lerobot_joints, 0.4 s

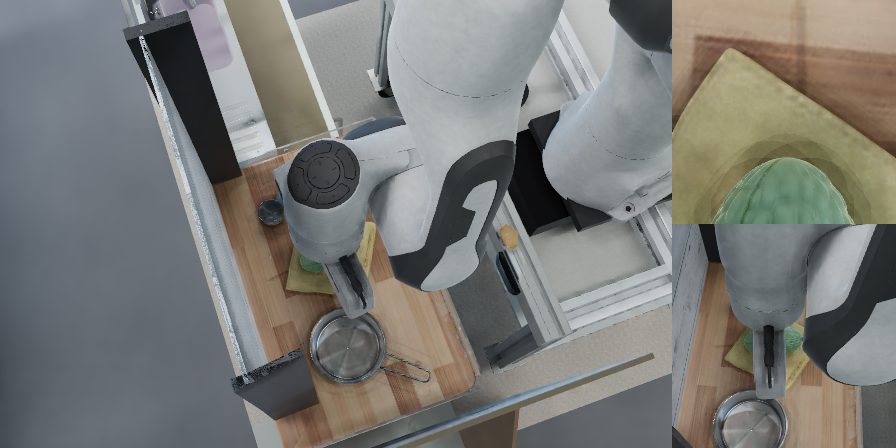R joints 0 20 0 -154 -1 174 40, 393 6 33, 0 0 -100, 10 -99 0, 65. Camera 467 253 980, -10 -28 -95, -94 33 0
{"j1.pos": 0.2, "j2.pos": 19.6, "j3.pos": 0.5, "j4.pos": -154.4, "j5.pos": -0.6, "j6.pos": 173.9, "j7.pos": 40.4, "grip.pos": 83}

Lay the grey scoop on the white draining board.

{"j1.pos": -0.2, "j2.pos": 16.2, "j3.pos": 0.9, "j4.pos": -155.3, "j5.pos": -0.5, "j6.pos": 171.3, "j7.pos": 40.3, "grip.pos": 85}
